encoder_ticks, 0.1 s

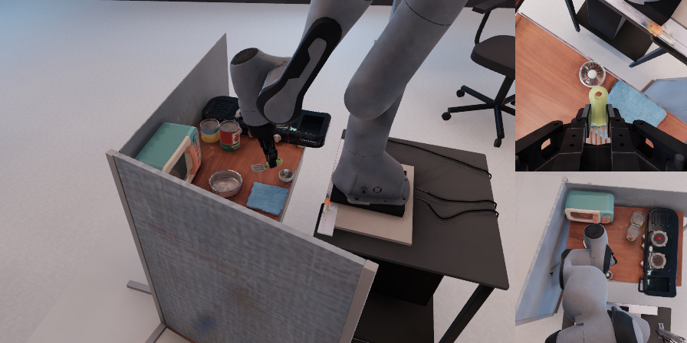R joints -14 -19 37 -172 17 142 106, 245 65 101, -20 -9 -98, -55 83 4, 17. Camera 30 898 836, 22 -71 -67, -96 -30 1
1885,1830,2465,92,2245,3669,3250,17

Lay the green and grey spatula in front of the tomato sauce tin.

1813,1862,2445,116,2193,3675,3254,0
